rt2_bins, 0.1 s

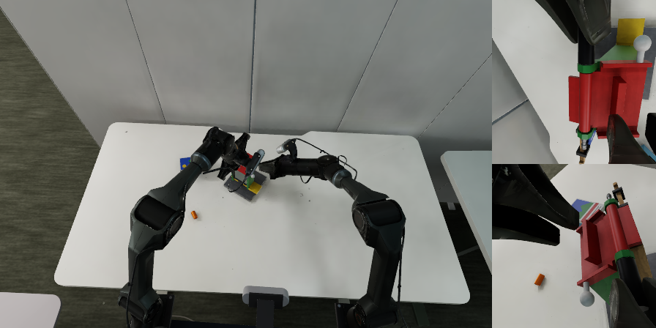R 449 -13 181, 24 85 -46, 74 -47 -48, 14. L 443 72 211, 31 -22 -93, -80 47 -38, 21. Camera -80 48 1042, 53 0 -85, 4 -100 3

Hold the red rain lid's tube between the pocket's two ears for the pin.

0 128 128 128 128 128 128 255 128 128 128 128 128 128 200
